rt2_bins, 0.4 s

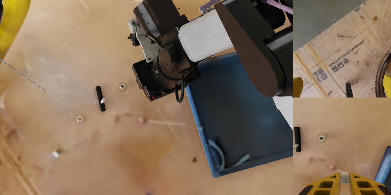R 331 -278 78, 1 1 -100, 40 -92 0, 10. L 275 503 658, 45 -1 -89, 1 -100 2, 94. Camera -9 2 1289, 25 -21 -95, -2 -98 21

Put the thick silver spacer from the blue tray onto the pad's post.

0 133 163 128 129 128 152 255 128 128 128 128 128 128 0
